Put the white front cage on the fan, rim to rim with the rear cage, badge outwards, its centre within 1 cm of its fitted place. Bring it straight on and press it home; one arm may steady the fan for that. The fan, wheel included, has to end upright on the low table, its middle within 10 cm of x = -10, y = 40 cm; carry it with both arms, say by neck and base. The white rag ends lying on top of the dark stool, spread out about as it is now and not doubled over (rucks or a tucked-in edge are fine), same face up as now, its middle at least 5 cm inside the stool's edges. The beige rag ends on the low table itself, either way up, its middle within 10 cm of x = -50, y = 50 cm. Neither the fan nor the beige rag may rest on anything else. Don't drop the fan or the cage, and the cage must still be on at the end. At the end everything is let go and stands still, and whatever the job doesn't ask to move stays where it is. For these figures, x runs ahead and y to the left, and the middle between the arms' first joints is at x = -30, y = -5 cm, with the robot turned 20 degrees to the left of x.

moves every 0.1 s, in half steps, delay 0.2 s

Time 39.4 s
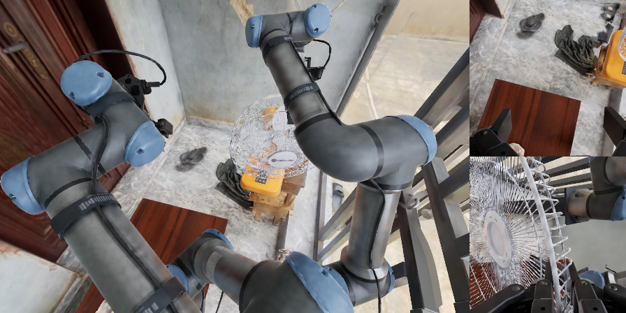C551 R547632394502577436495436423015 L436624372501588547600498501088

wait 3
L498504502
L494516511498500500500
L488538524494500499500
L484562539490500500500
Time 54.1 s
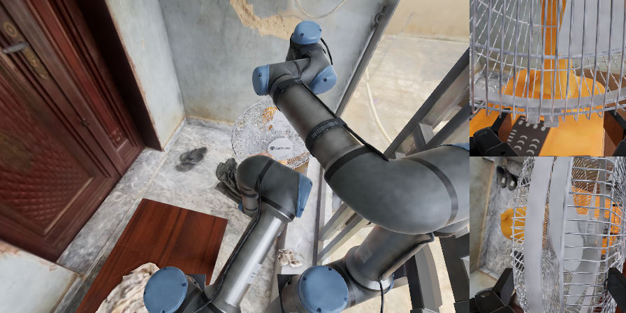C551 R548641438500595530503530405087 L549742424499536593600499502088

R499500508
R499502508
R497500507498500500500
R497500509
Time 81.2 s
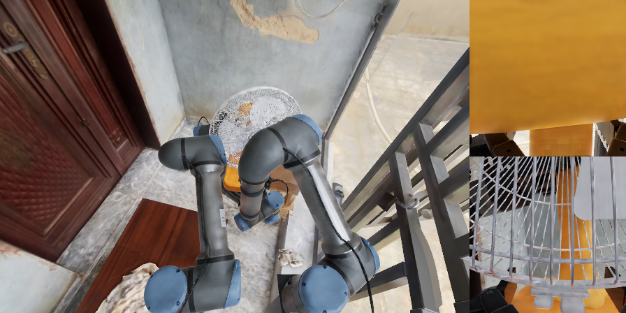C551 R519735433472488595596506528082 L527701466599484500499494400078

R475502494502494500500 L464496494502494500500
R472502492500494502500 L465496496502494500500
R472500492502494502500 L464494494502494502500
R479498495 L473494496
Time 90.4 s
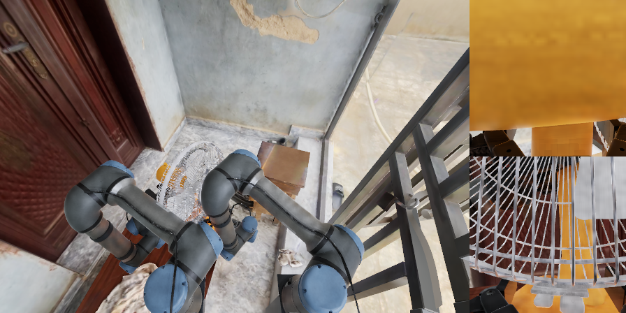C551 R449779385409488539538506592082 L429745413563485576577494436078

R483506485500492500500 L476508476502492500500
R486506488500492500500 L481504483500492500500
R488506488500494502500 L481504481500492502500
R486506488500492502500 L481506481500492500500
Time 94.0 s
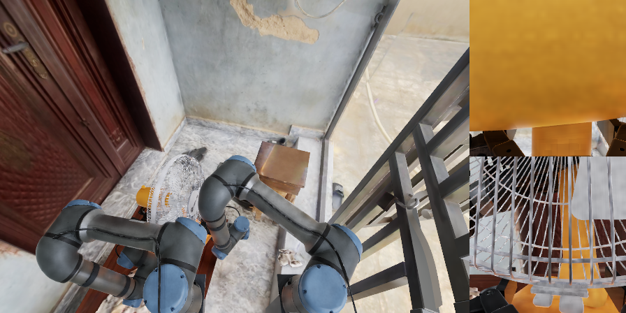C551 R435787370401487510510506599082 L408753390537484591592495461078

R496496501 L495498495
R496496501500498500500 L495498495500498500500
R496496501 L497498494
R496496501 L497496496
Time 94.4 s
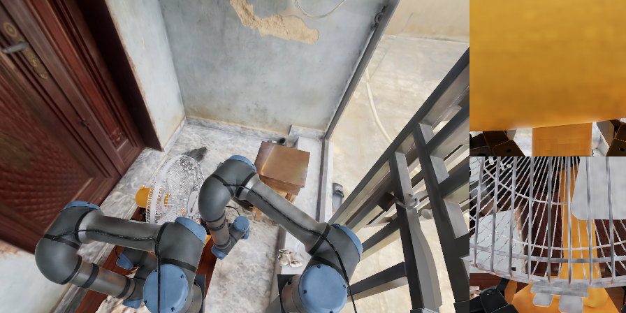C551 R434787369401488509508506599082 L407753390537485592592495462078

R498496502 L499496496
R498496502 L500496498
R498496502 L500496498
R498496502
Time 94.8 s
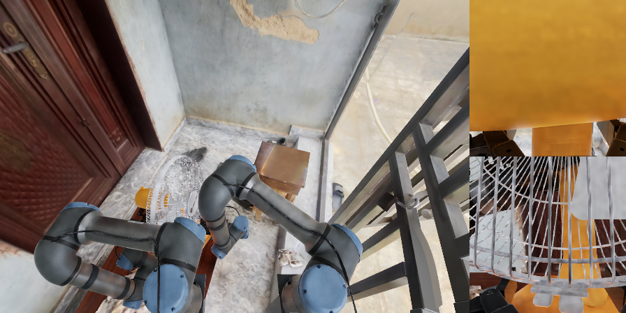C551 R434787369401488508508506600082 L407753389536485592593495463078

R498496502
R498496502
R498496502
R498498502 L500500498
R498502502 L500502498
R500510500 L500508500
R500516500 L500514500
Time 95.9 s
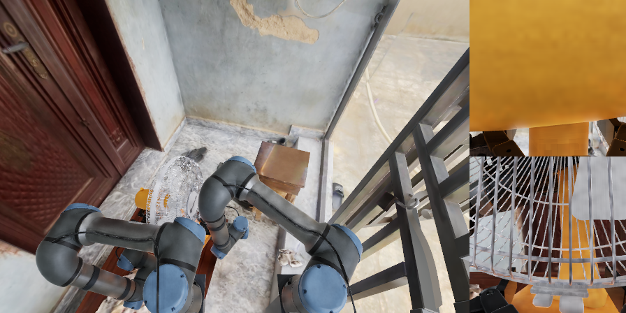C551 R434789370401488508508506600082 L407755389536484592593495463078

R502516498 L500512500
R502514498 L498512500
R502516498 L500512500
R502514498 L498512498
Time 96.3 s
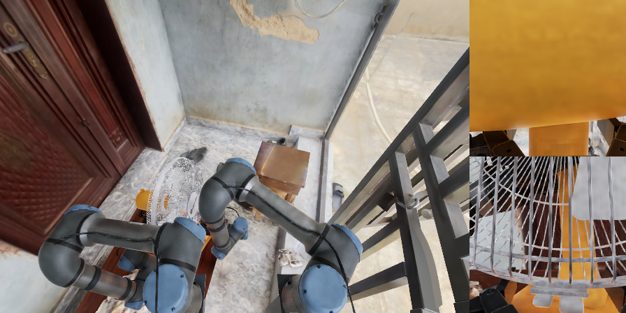C551 R434792370401487509508506600082 L406758389536484592593495463078

R502512498 L500508498
R502510498 L498508498
R502512498 L500508500
R501510496 L498508500
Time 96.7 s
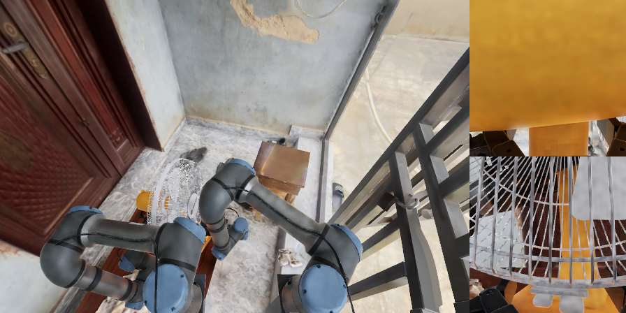C551 R434793370401488509508506600082 L406759389536484592593494463078

R501510496 L500508500
R501510496 L498508500
R501512496 L498510500
R502512498 L498508500
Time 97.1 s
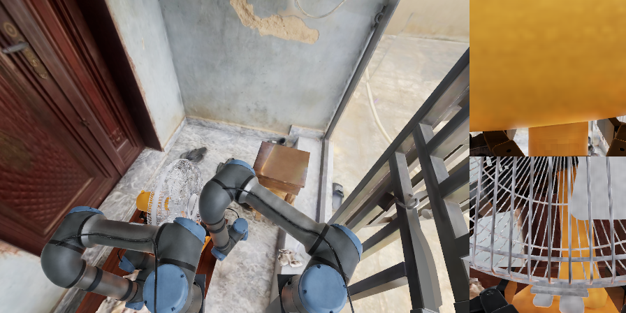C551 R433794370401487509508505600082 L406761389536484592593495463078

R503514495 L498508500
R505516495 L498506500
R507518493 L498508500
R505518493 L498508500
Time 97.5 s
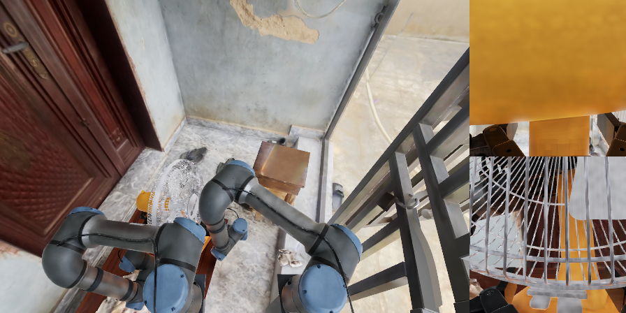C551 R433795370401486509508505600082 L406762389536484592593495463078

R505516493 L498508500
R505516493 L498506500
R505516493 L498506500
R505518493 L498508500
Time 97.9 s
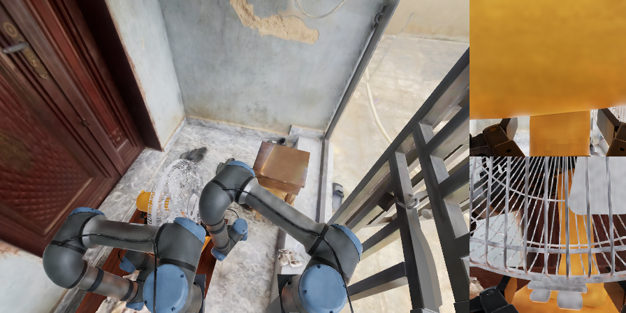C551 R433795370401487509508505600082 L406762389536484592593495463078

R505516495 L498508500
R505516493 L498508500
R505516493 L498506498
R505514493 L498506498
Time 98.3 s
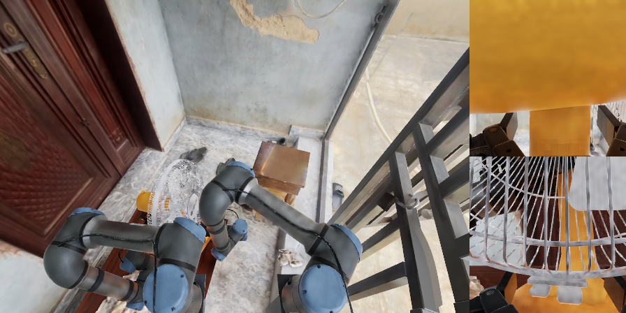C551 R433796370401486509508505600082 L406763389536484592593495463078

R505512495 L498504500
R505512493
R505512493
R505512493
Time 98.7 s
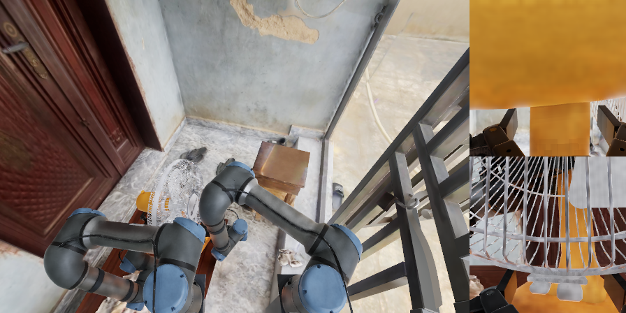C551 R433797370401486509508505600082 L406764389536484592593495463078

R505512495
R505512495
R503508495
R503506495
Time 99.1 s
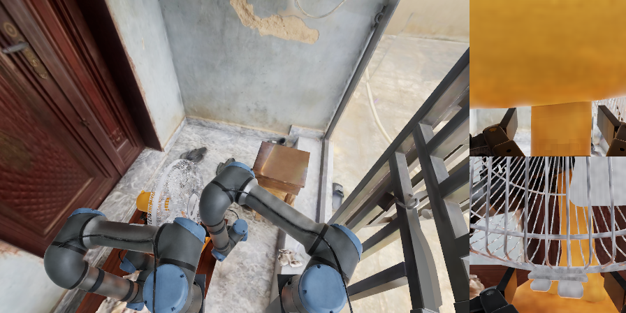C551 R433797370401487509508505600082 L406764389536484592593495463078

R503506495
R503506495
R504506497
R504506497
R502504498
R502504500
R502504500
R502504500
R502504500
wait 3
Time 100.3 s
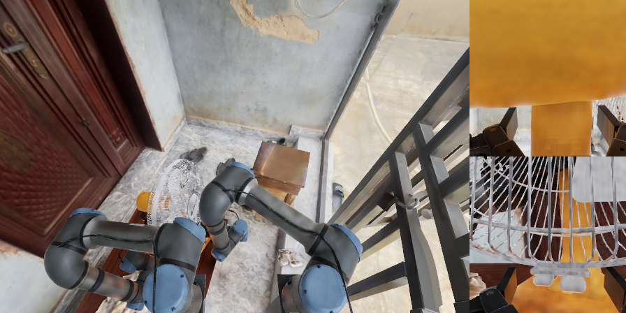C551 R433798369401487508508505600082 L406764389536484592593495463078

R506500499 L499500492
R512500498 L496500487498498502500
R520500499 L490500475
R522500498 L487500472496498503500
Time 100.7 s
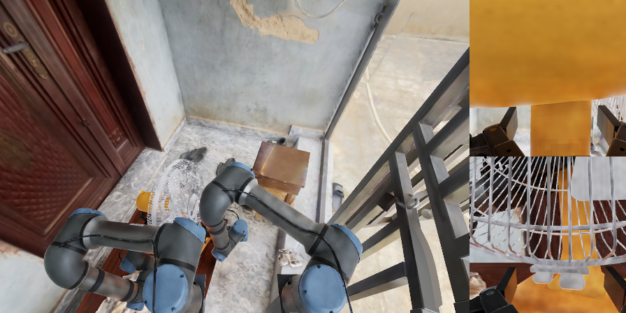C551 R434798369401488508508506600082 L406764388536485592593495463078

R524500500 L487500468
R518498499 L492500477
R518500499 L490500479496500501500
R516500499 L490500479
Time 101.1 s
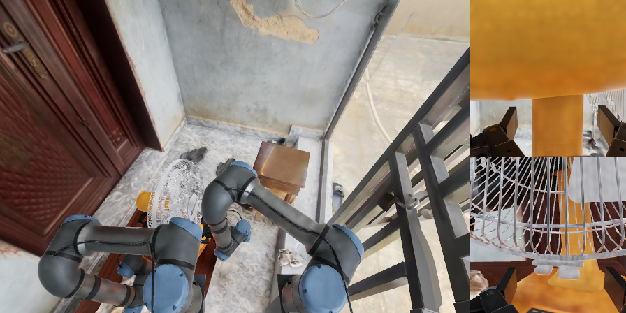C551 R438798369401488508508506600082 L404764383535487593593496464078

R518500499 L488500478
R516498499 L489498480498500502500
R516500497 L491500481
R512500500 L491500483
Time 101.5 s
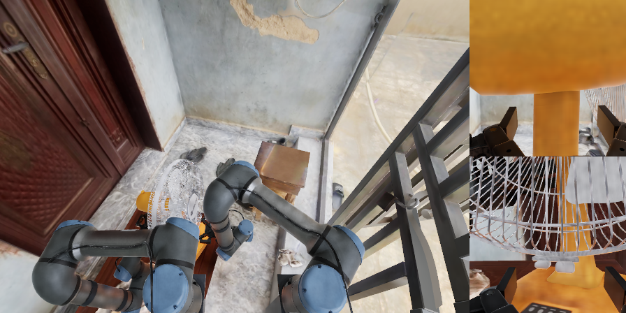C551 R440798369401488508508506600082 L403764380535488593593495464078

R510500500 L491500485498500502500
R510498500 L494498487
R512498498 L494498487
R510500498 L494498489
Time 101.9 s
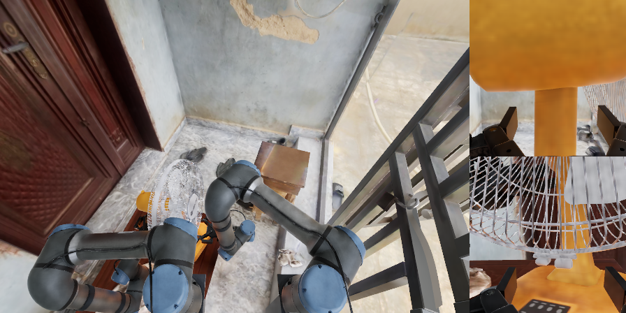C551 R443798369401488508508506600082 L402765377536490593593495464078

R508500501 L494500489498500500500
R508500501 L494500489
R506498501 L494500491
R506498499 L495498493
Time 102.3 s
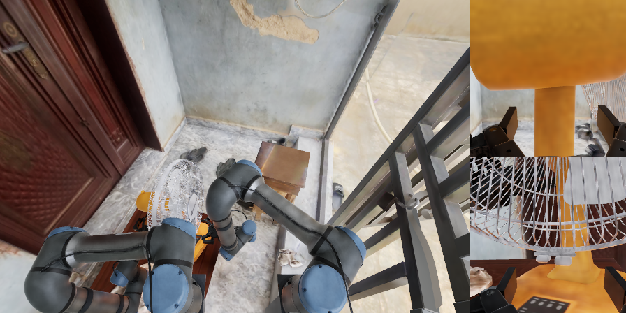C551 R444798369401488508508506600082 L401765375536491593593495464078

R506500499 L495498493498500502500
R506500499 L495498493
R504500499 L495498493
R504498499 L495498495
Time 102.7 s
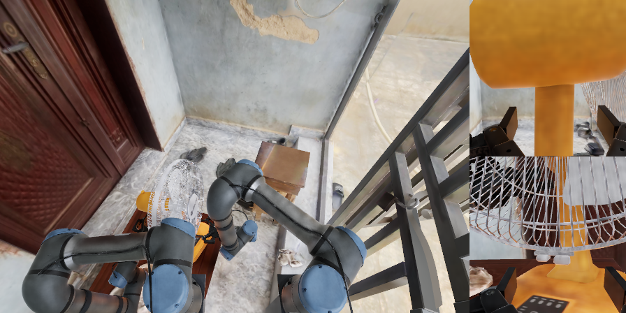C551 R445798369401488508508506600082 L401765374536491593593495464078

R504498499 L495498493
R504498499 L495500493
R504498499 L495500493
R504500501 L495500495
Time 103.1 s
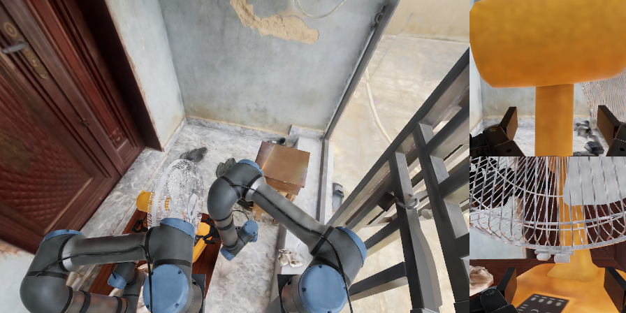C551 R446798369401488508508506600082 L400765373536492593593495464078

R504500501 L497498494498498500500
L495498495
R504498499 L495498493
L495500495
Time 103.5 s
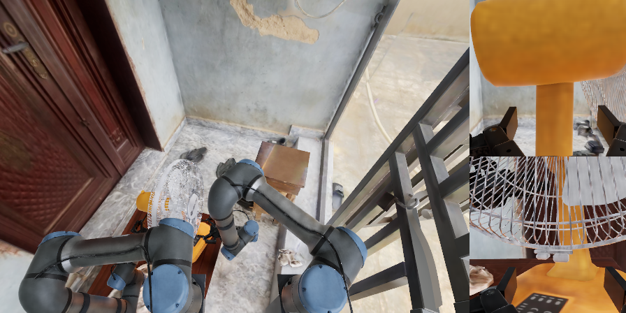C551 R447798369401488508508506600082 L400765372536492593593495464078

L497500496
hold
hold
hold
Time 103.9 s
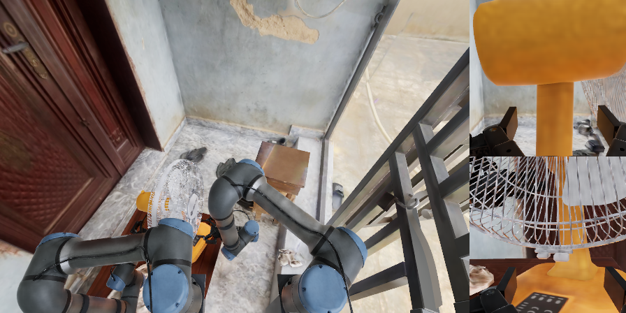C551 R448798369401488508508506600082 L400765371535493593593495464078

R501500504500502502500
R508498513504508501500
R519498527512518500500
R531498541520526497500
R544496558525534494500
R560496567529542491500
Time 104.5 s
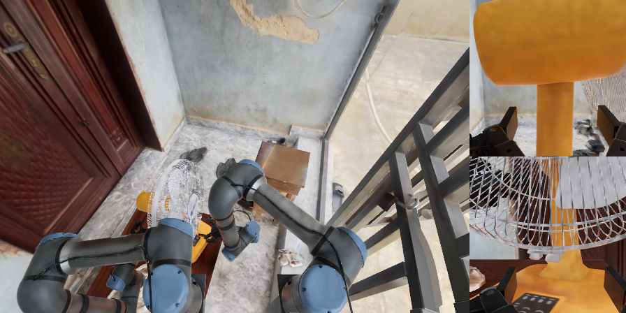C551 R449798372402487514514501599082 L400765371535493593593495465078

R576494577532550487500
R589494583536554484500
R607496584538558475500
R623494583540562471500
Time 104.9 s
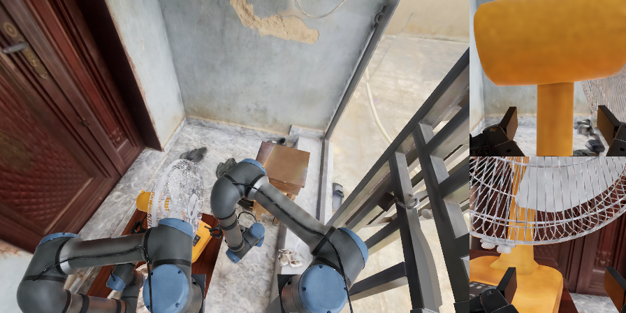C551 R461797384408488538540482590082 L400765371535493593593495465078

R641498578539566463500
R654494574536568460500
R666498562533568452500
R677496550528566447500
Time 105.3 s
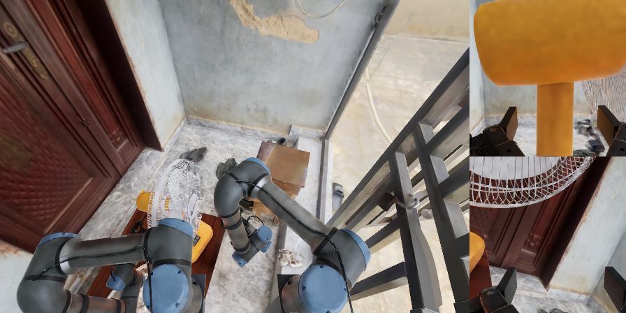C551 R483796399427491568564453561082 L400765371535493593593495465078

R680496537523564443500
R682494523519564442500
R678490509515560441500
R674492496509558442500
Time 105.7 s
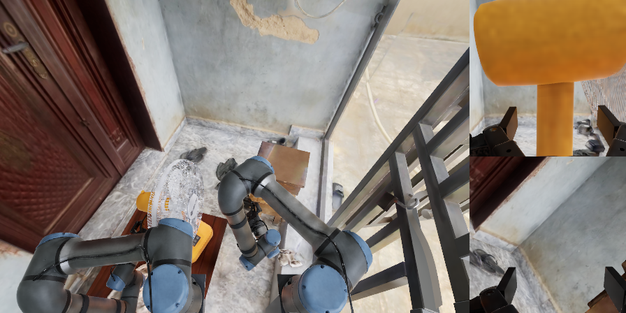C551 R515795408459496591560424524082 L400765371535493593593495465078

R666490485503552445500
R649488479500548449500
R635490472496542454500
R613490471495536460500
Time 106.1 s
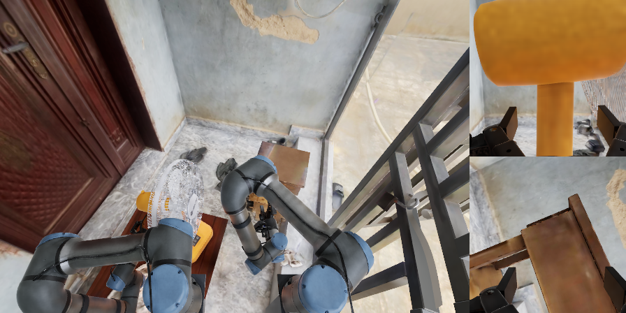C551 R546793407493499600533406502082 L400765371535493593593495465078

R591490473495530468500
R567492477494522477500
R542496485496514487500
R515496495499504494500
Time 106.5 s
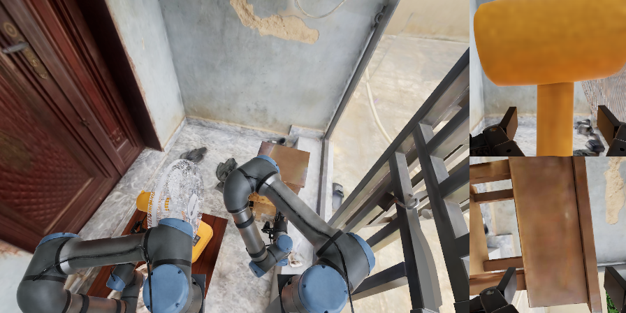C551 R566791402515501599510401500082 L400765371535493593593495465078

R504498499
hold
hold
hold
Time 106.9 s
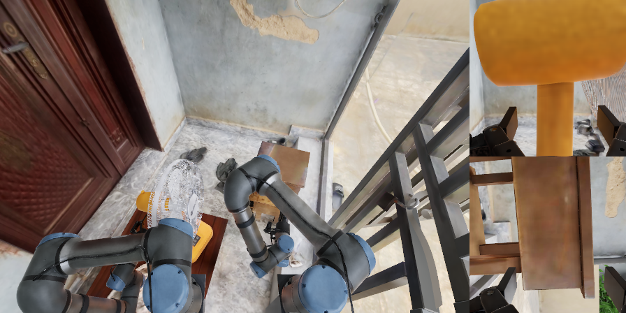C551 R569791401519502598506400500082 L400765371535493593593495465078

R504500501500502498500
R514494502501508494500
R531486501502516488500
R545478503503524481500
R557474501500530476500
R568470495497538472500
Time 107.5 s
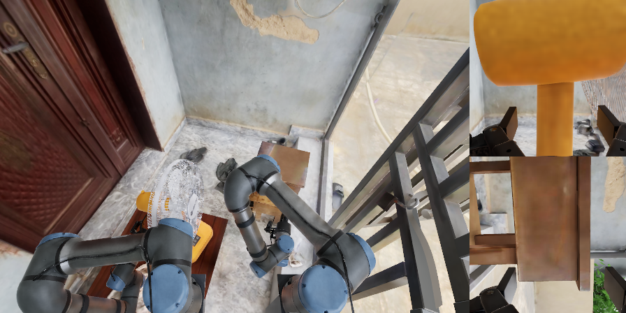C551 R573789401525500597501400500082 L400765371535493593593495465078

R575470488495544470500
R582472478491548471500
R582478470485552472500
R583482460480554475500
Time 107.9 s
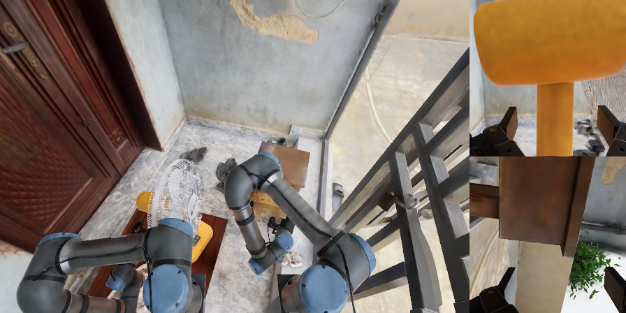C551 R585784399547495588484401504082 L400765371535493593593495465078

R577492451474556478500
R568500444471554483500
R559508440465552487500
R548514437464550492500
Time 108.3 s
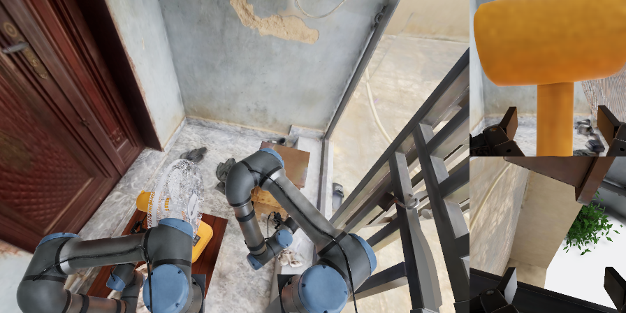C551 R600782392573497568473407524082 L400765371535493593593495465078

R536520437463546498500
R526526439462540504500
R517526444464534506500
R510526452467528508500
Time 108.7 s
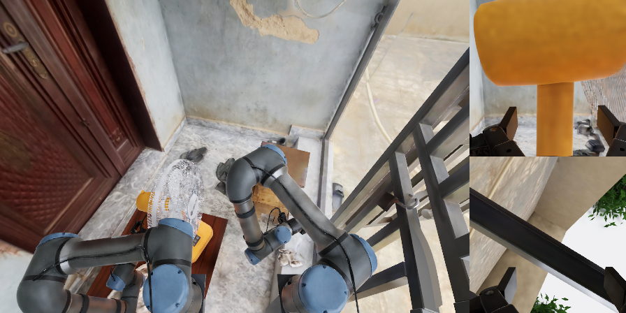C551 R608784381589504545479415549082 L400765371535493593593495465078

R502522461475522508500
R499518472481516507500
R499510482488510504500
R499504494494504501500
